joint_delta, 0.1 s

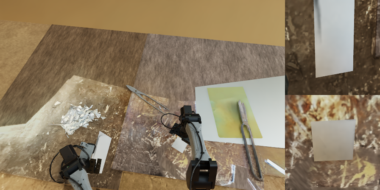R joints 7 116 102 -76 0 34, 384 -152 96, -1 -1 -100, -45 -89 1, 98. L joints 45 62 52 -65 15 43, 178 315 122, 36 -1 -93, 0 -100 1, 97. Camera -7 16 1099, 54 8 -84, 15 -99 0

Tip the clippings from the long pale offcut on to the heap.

done
